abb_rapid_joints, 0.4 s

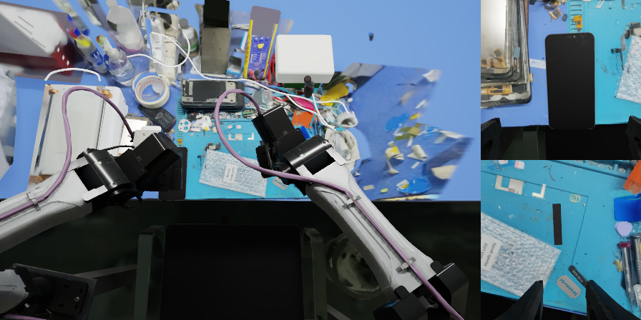R joints 42 129 113 -56 7 17, 394 -72 117, 31 12 -94, 41 -91 2, 31. L joints -41 101 74 -50 -15 -48, 309 191 120, 34 5 -94, 16 -99 1, 90. Camera 182 -27 818, 26 5 -97, 18 -98 0
T_ROB_R: MoveAbsJ [42.1,128.5,112.9,-56.2,7.0,16.6], vmax, fine, tool0;
T_ROB_R: g_MoveTo 30.6;
T_ROB_L: MoveAbsJ [-40.9,101.2,74.2,-49.6,-15.0,-48.4], vmax, fine, tool0;
T_ROB_L: g_MoveTo 89.6;

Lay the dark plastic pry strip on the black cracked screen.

T_ROB_R: MoveAbsJ [42.5,133.4,115.8,-54.2,5.5,15.0], vmax, fine, tool0;
T_ROB_R: g_MoveTo 29.7;
T_ROB_L: MoveAbsJ [-41.4,104.6,72.8,-46.5,-15.8,-50.4], vmax, fine, tool0;
